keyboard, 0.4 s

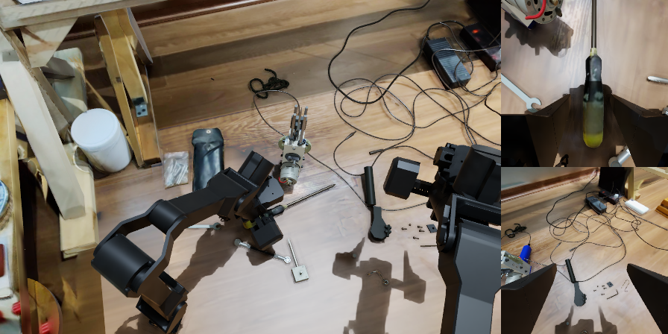R 329 613 312, 25 63 73, 95 -1 -32, 86. L 22 889 347, 33 93 17, 45 0 -89, 50. Camera 910, -1 88 47, 100 1 0

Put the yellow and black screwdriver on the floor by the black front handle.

L> d2 f3 x42
